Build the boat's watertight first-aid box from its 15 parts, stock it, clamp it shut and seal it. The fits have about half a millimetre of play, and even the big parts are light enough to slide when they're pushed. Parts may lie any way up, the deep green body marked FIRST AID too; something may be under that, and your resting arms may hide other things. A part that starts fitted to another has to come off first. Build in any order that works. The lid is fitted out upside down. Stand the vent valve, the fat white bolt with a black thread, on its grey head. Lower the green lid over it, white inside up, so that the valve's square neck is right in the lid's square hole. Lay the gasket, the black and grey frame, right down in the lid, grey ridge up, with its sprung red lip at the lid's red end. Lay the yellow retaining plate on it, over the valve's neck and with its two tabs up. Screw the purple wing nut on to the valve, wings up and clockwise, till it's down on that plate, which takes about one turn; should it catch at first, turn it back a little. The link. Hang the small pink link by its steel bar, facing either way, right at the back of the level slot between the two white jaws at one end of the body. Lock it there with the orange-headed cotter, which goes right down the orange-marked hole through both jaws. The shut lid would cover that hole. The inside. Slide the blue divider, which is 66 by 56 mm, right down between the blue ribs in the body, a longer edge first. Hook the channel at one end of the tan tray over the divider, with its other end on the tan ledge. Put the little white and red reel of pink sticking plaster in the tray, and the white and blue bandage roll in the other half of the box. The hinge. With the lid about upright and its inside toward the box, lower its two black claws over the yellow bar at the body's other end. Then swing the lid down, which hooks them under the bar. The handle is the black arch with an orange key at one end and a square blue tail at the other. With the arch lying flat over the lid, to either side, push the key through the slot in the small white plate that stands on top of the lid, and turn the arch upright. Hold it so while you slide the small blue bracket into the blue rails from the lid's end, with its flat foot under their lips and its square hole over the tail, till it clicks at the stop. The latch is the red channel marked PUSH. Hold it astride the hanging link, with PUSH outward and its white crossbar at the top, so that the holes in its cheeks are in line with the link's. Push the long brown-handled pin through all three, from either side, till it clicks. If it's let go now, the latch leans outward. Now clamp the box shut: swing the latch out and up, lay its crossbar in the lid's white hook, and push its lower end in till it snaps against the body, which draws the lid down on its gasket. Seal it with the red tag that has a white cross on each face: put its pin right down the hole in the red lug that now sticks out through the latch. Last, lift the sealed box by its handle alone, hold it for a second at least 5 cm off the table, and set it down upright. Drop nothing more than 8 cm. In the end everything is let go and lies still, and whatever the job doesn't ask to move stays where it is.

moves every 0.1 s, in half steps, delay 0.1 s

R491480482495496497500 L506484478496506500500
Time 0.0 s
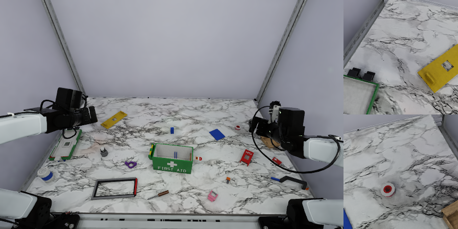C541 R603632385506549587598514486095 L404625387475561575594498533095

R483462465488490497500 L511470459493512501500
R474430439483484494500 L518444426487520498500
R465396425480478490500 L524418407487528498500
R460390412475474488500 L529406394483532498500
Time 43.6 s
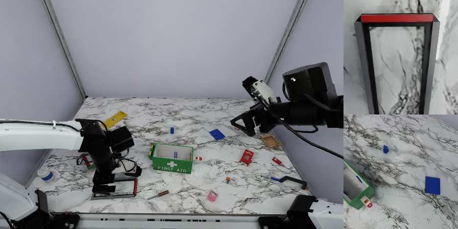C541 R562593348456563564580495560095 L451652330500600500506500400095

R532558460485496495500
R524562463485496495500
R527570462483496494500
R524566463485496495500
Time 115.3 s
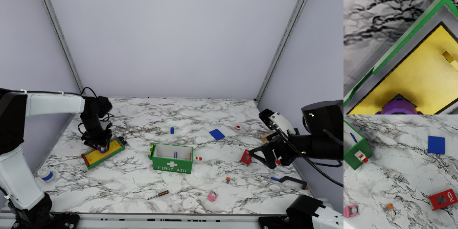C541 R573609335458570558580499560095 L426655368500600499598499480049

L503506499501648503490
L503506499500650500490
L501506498499650502490
L501506498499650502490
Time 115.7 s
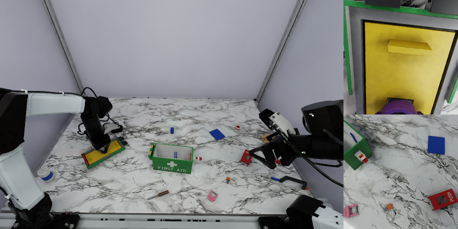C541 R573609335458570558580499560095 L427655369499600499563500423049

L501506498499650502490
L504506497500652500490
L502506496500652500490
L502506496500652500490
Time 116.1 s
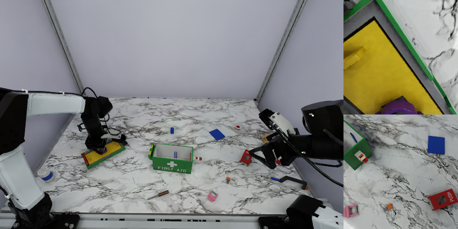C541 R573609335458570558580499560095 L429655370498600500498500400049

L502506496500652500490
L503506495498610499490
L503506495498570499490
L503504495498534499490
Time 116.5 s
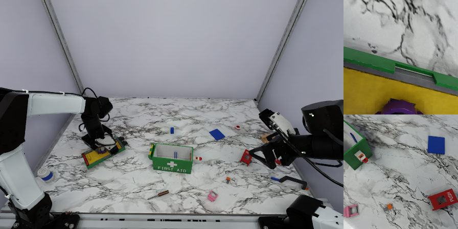C541 R573609335458570558580499560095 L430655369498600501439500421049

L503504495498516499490
L503504495498508499490
L501504494
L501504494
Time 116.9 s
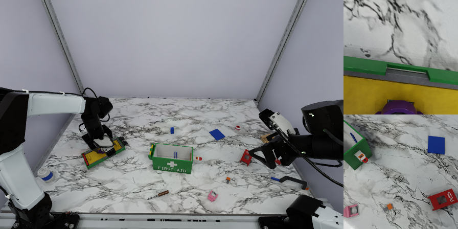C541 R573609335458570558580499560095 L430655369498600501431499428049

L501504494
L501504494
L503504495
L501504494
L501504494
L501504494
L501502494
L501500494
L501500494498498499518
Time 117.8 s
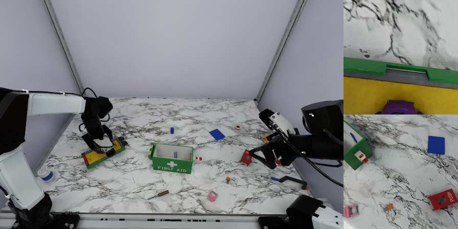C541 R573609335458570558580499560095 L430655369498600501430499429049

L501500494498498499518
L501500494498498499517
L502494496
L503486504
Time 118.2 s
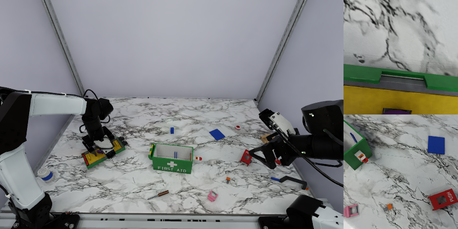C541 R573609335458570558580499560095 L430657368498600499430498429065

L503486504
L503486504
L503486504504456497500
L503488504502416496500
L502488505502380496500
L502488505501362498500
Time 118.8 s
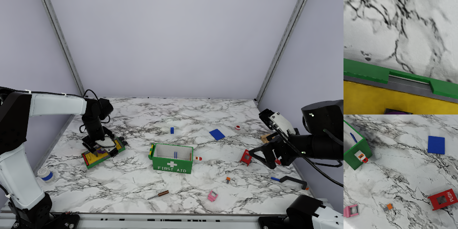C541 R573609335458570558580499560095 L430657368499600499445498417065

L500488504503352499500
L499488506503346499500
L499492511505386498500
L500496513507428499500
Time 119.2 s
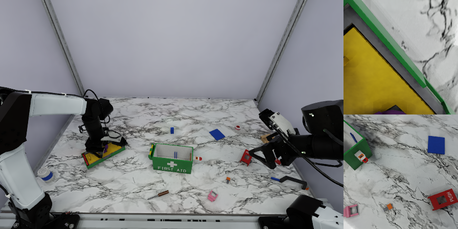C541 R573609335458570558580499560095 L429657368499600498514498401065

L500496513507464499469
L500496513507480499469
L499494511504490500480
L499496511504494500500
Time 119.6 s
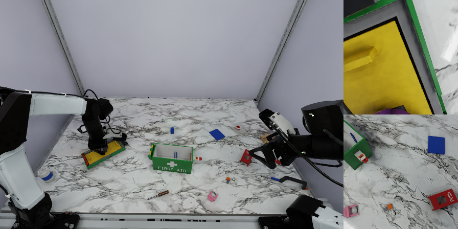C541 R573609335458570558580499560095 L428657369499600498527498404035

L499494511504496500500
L499494511504496500500
L499496511506532501500
L499496511506570501500
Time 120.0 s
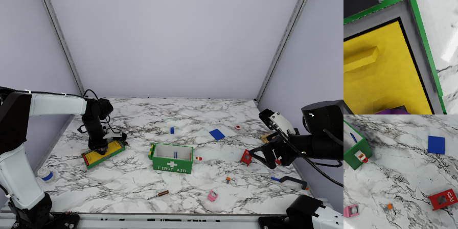C541 R573609335458570558580499560095 L428657369499600498528498404035

L500496509506604501500
L499496506504622502500
L499496506504632502500
L499496506504636502500
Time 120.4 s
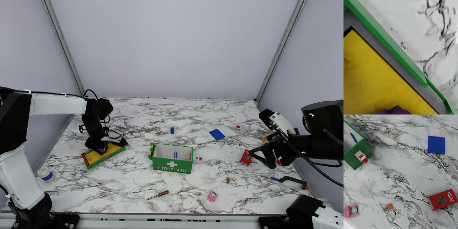C541 R573609335458570558580499560095 L430657369499600499480498402035

L499496506504602502500
L501496507504566502500
L501496507504536500500
L499496506504520500500
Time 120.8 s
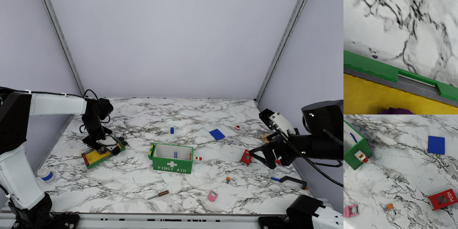C541 R573609335458570558580499560095 L430657369499600499446499416035

L498496508504514500500
L499496506504510502500
L500496504502506501500
L498496504
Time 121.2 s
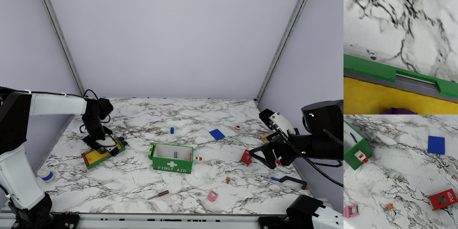C541 R573609335458570558580499560095 L430657369499600500440500420035

L498496504
L498498504
L501496503
L499498502
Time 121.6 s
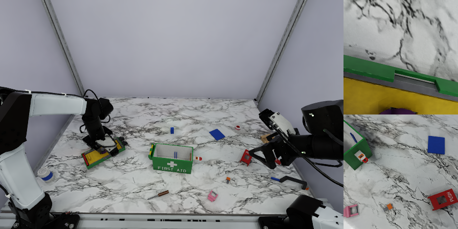C541 R573609335458570558580499560095 L430657369499600500440500420035

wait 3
L501498503501476498500
L499498502501452498500
L500500500501454498531
L500500500500466500531
L500502500500480500520
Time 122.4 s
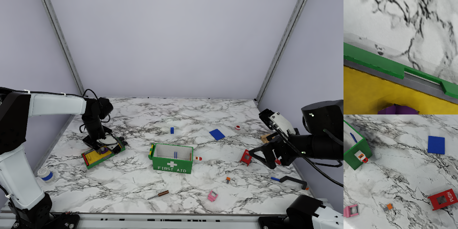C541 R573609335458570558580499560095 L430657370499600501452500412055

L500502500500490500500
L500502500500494500500
hold
L500502500498452499500
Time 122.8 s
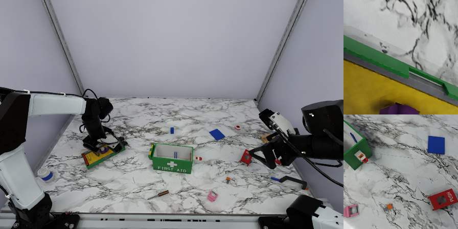C541 R573609335458570558580499560095 L430657370499600501457501410065

L500502500499406497500
L500502500499370497500
L501502498497350496500
L501502498497340496500
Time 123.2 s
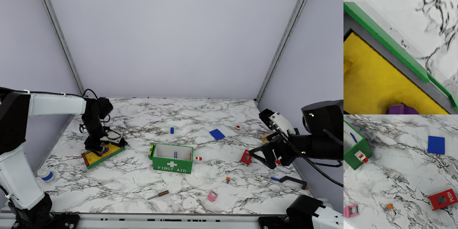C541 R573609335458570558580499560095 L429657370499600501495501400065

L501502498497334496500
L501502498498332495500
L501502498498332495500
L501502498497330496500
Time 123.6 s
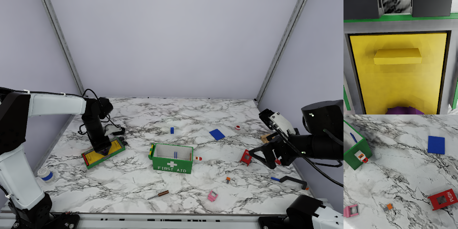C541 R573609335458570558580499560095 L428657370500600501565501424065

L501502498497330496500
L501502498497330496500
L501502498497330496500
L501502498498330495500
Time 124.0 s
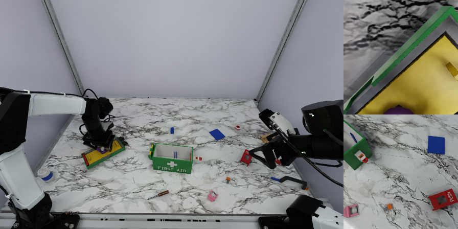C541 R573609335458570558580499560095 L427657369501600501600499494065

L501502498498330495500
L501502498498330495500
L499502497497330496500
L496500494496376498500
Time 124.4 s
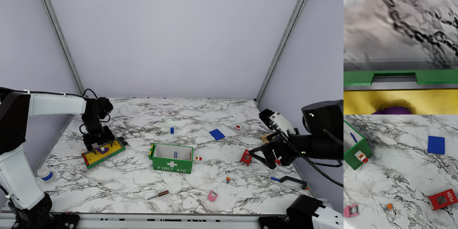C541 R573609335458570558580499560095 L427657367501600502574498567065

L495498493496420500500
L495498491496460500469
L497498492496480500469
L497498492496490500480
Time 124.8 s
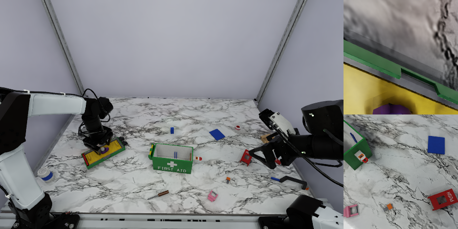C541 R573609335458570558580499560095 L428656367501600502541498591045

L497498492
L497498492
L497498492
L498500495497542501500
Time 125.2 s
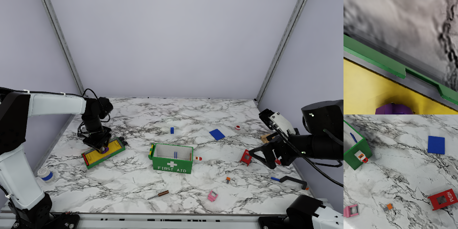C541 R573609335458570558580499560095 L427656366501600501538498592035

L498500495497584501500
L499500497499620502500
L498500499499642502500
L498502499499652502500
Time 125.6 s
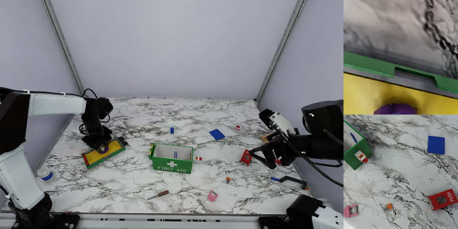C541 R573609335458570558580499560095 L427656366501600500572499570035

L498502499499656502500
L500502500500658500500
L498502499500660500500
L497502501501660503500
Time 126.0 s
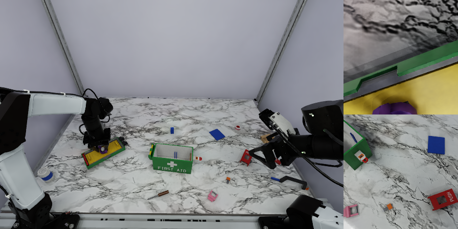C541 R573609335458570558580499560095 L426656367500600499599500515035

L497504501501660503500
L497504501502620501500
L497504501500578500500
L497504501500544500500
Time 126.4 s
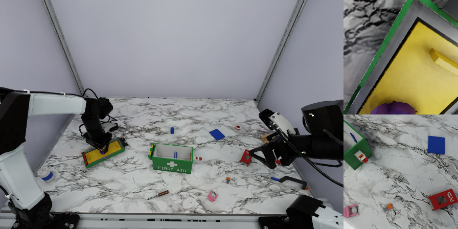C541 R573609335458570558580499560095 L427656368500600499588500453035

L497504501500524500500
L497504501500514500500
L497504501500510500500
L497504501500506500500
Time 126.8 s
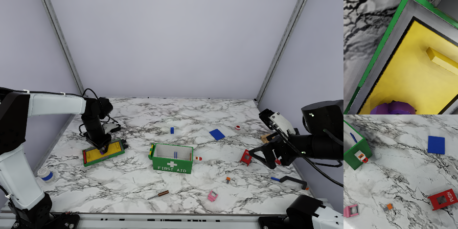C541 R573609335458570558580499560095 L427656369500600499582500442035

L497504501
L498504499
L498504499
L498504499
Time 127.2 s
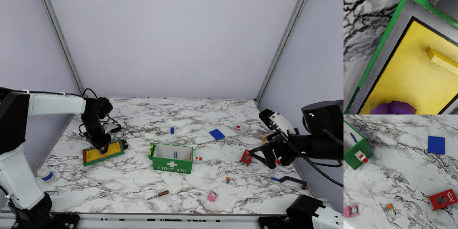C541 R573609335458570558580499560095 L427656369500600499580500440035

L499504497
L497504496
L497504496499468502500
L497504496498438499500
L497476492497442501515
L495448487495458502515
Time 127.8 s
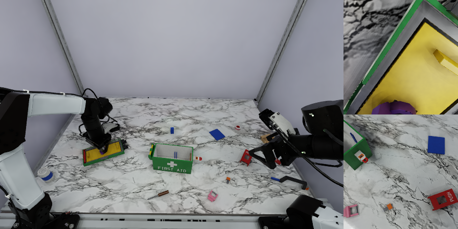C541 R573609335458570558580499560095 L427656369500600499587499450038

L501424494497478501510
L506406505503488499500
L506428505505494498500
L502458496
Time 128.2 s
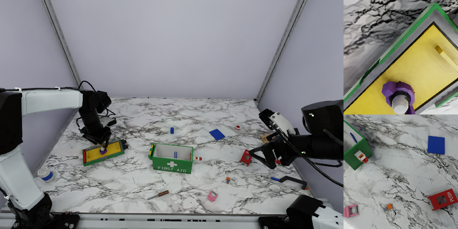C541 R573609335458570558580499560095 L427646370501600501592500460050

L499484488
L500490491
L502490496
L503490499
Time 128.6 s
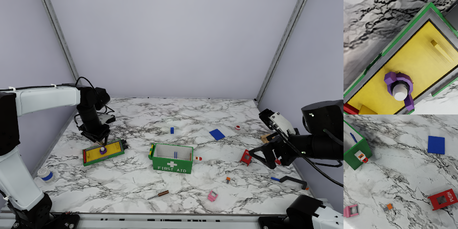C541 R573609335458570558580499560095 L426645369500600499592499460050

L503490499
L504490502
L505492504
L505494504
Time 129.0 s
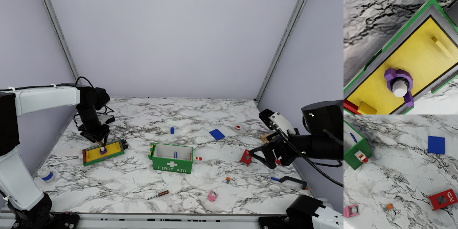C541 R573609335458570558580499560095 L426644368500600499592499462050

L504498502
hold
hold
L521490499502510496540
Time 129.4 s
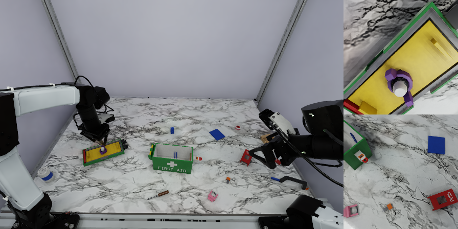C541 R573609335458570558580499560095 L426644368500600500593499462050

L538482494503520493540
L566472492508532488529
L583466489510542485506
L564476491507536486500
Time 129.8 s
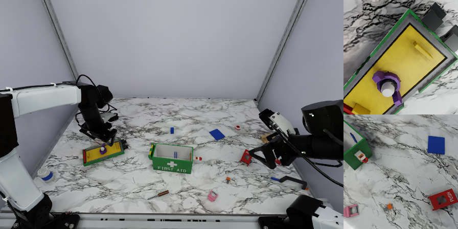C541 R573609335458570558580499560095 L432641368503600502589498455092

L567480490505538485500
L572484488506542483500
L560488491504534487500
L574486489508540484500
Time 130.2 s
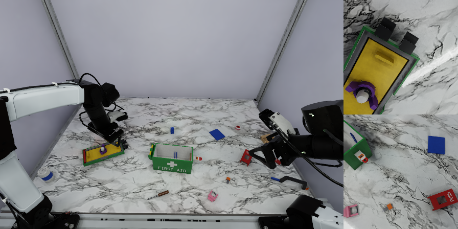C541 R573609335458570558580499560095 L442638366509600504580495440094

L581486492509542482500
L594486494512548479500
L605486495514554476500
L607492494514554476500
